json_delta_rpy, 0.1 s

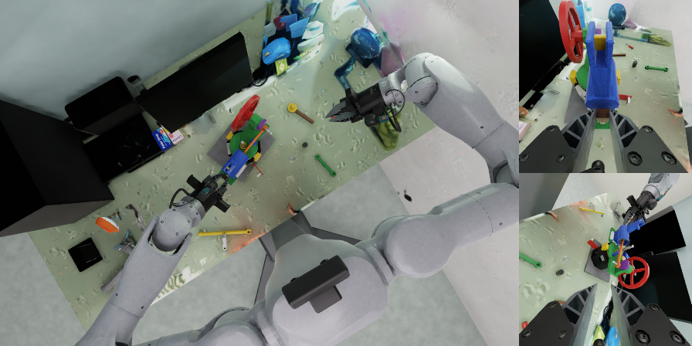R 315 -270 249, 17 80 -57, 59 38 71, 18. L 323 82 172, 26 -65 -71, -93 -37 0, 16. Camera 247 5 1154, 4 -2 -100, -50 -87 0

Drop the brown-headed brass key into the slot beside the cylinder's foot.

{"left": {"position": {"x": 0.1, "y": -0.5, "z": -1.8}, "grip": 0.00}}
